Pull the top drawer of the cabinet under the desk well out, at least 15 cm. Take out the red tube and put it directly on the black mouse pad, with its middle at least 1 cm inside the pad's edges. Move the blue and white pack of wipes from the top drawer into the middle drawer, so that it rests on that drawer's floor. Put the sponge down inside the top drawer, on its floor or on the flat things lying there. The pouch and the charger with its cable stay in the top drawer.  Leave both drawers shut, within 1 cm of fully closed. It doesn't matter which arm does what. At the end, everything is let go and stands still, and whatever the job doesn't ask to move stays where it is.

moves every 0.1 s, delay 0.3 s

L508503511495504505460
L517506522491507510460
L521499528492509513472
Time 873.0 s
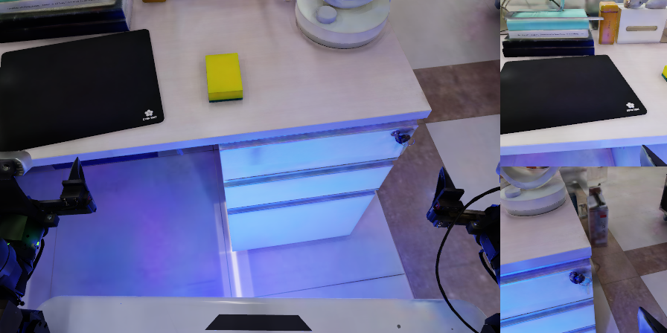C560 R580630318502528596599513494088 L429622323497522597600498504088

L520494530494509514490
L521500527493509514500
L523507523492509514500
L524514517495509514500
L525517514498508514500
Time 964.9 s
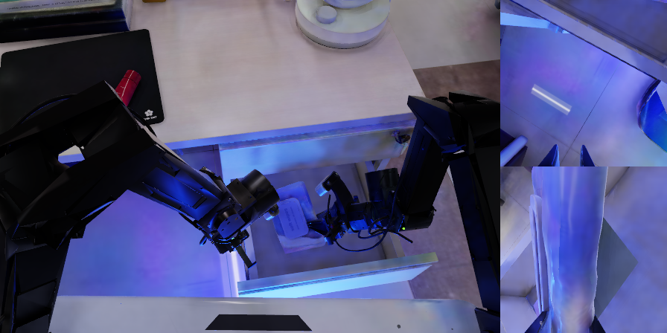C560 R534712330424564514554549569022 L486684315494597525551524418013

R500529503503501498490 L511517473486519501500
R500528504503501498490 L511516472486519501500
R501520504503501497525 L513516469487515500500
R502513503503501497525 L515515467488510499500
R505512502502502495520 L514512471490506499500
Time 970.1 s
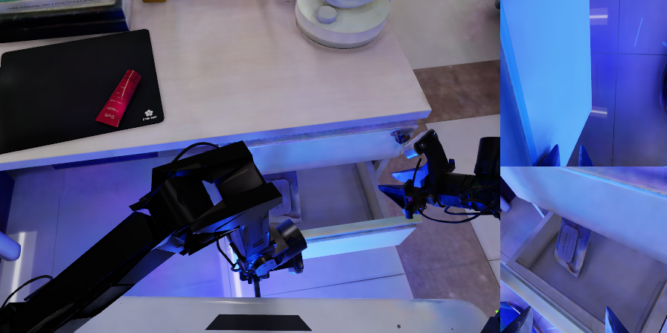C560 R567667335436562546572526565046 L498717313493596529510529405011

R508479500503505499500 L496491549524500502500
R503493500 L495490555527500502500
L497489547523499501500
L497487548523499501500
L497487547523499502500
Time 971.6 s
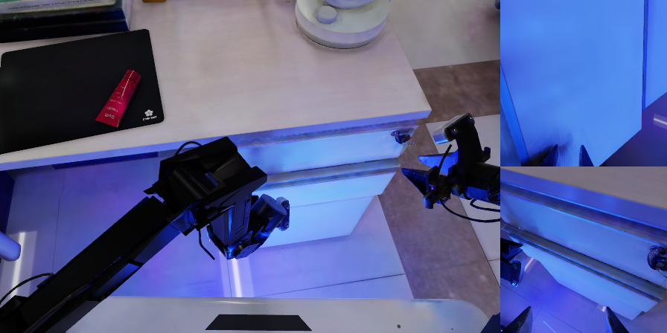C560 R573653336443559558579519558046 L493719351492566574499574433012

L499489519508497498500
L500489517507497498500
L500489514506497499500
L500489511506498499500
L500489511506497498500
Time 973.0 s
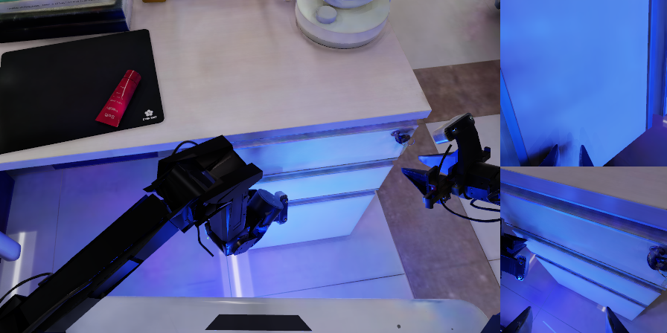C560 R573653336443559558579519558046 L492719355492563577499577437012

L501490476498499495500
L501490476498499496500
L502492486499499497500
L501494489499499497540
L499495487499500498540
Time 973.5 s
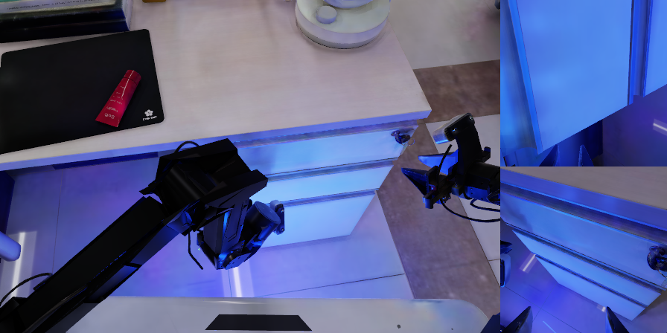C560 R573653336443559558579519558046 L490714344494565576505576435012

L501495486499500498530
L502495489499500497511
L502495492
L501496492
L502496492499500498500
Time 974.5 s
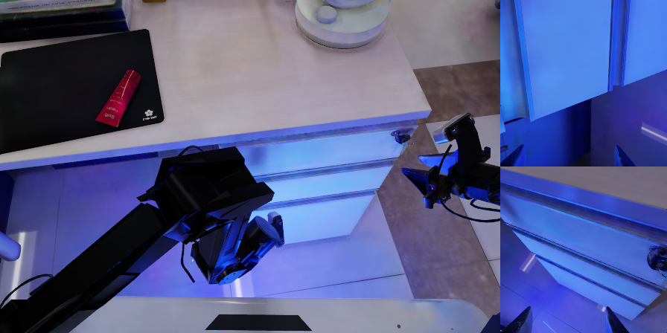C560 R573653336443559558579519558046 L490711335497568573509573433055

L501498499
L501498499
hold
hold
hold
hold
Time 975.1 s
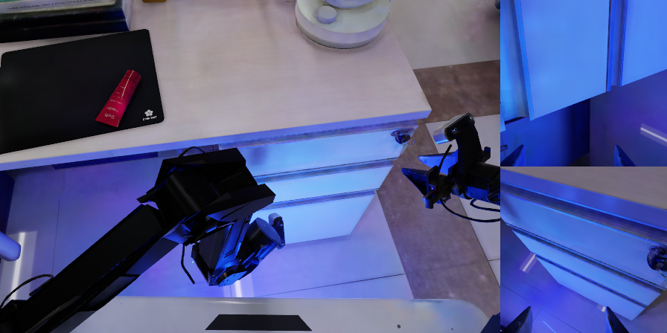C560 R573653336443559558579519558046 L490710335497568573509573433055

hold
hold
hold
hold
hold
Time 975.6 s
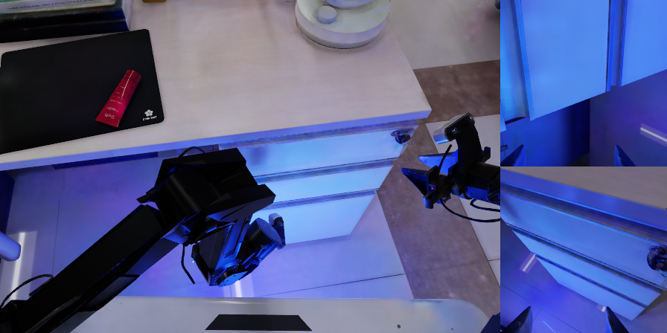C560 R573653336443559558579519558046 L490710335497568573509573433055

hold
hold
hold
hold
hold
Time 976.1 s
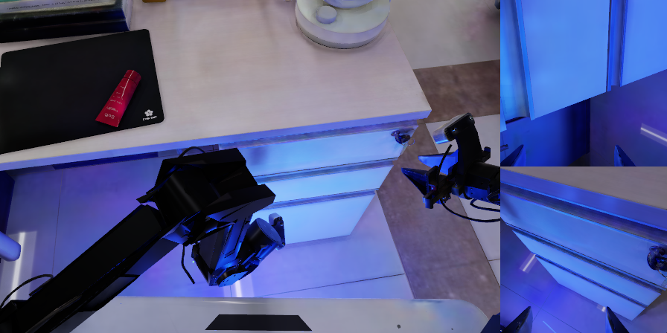C560 R573653336443559558579519558046 L490710335497568573509573433055

done
